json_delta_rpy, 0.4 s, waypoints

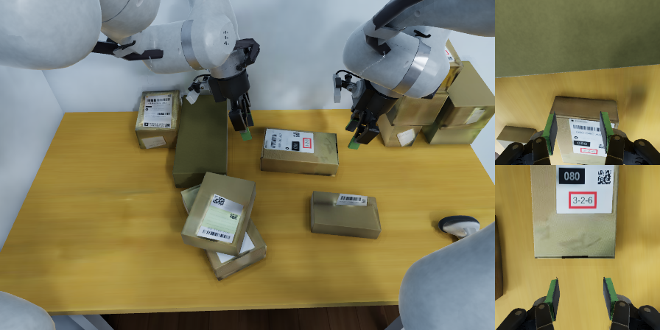R 525 -300 86, 4 22 -97, 100 -10 2, 56. L 553 -33 88, -18 -25 -95, 98 -15 -15, 55. Camera -104 -6 716, 65 -3 -76, -3 -100 1

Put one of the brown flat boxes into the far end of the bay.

{"right": {"position": {"x": -7.4, "y": -1.2, "z": -3.1}, "rotation": {"roll": 1.8, "pitch": 0.6, "yaw": -1.3}, "grip": 0.63}, "left": {"position": {"x": 4.8, "y": -5.6, "z": -3.7}, "rotation": {"roll": 1.0, "pitch": -1.1, "yaw": 1.7}}}
